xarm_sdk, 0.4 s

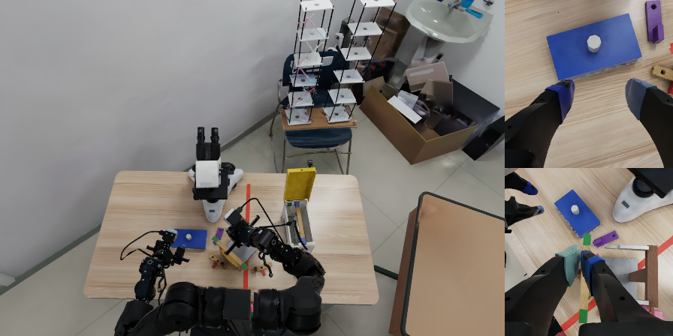R 262 62 317, 39 62 -68, 80 -59 -8, 3. L 256 274 146, 62 -18 -77, -28 -96 -1, 45. Camera -104 -26 1325, 52 1 -85, 3 -100 1
right.set_servo_cartesian([261.8, 62.3, 317.4, -173.5, -46.5, 48.8])
right.set_gripper_position(21)
left.set_servo_cartesian([255.6, 273.8, 145.7, -179.6, -40.0, -16.5])
left.set_gripper_position(379)

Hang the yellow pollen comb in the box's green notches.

right.set_servo_cartesian([244.3, 62.5, 259.2, -172.9, -49.2, 52.5])
right.set_gripper_position(149)
left.set_servo_cartesian([255.5, 273.8, 145.8, -179.5, -40.0, -16.6])
left.set_gripper_position(373)
